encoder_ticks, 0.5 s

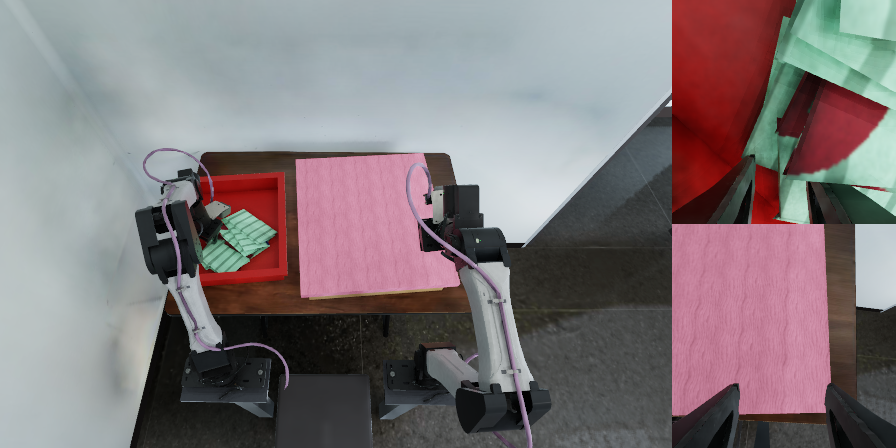R joints 4 61 74 -65 4 -5, 267 -242 300, 61 -3 -79, 10 -99 11, 49. L joints 17 123 88 -55 0 43, 380 363 35, -1 -1 -100, -45 -89 1, 30. Camera -169 -3 1009, 53 -1 -85, 1 -100 2
2098,2743,2886,1308,2095,1988,49,2238,3447,3046,1419,2050,2539,30

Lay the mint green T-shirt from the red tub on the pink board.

2098,2743,2886,1308,2095,1988,48,2238,3453,3042,1424,2050,2541,30
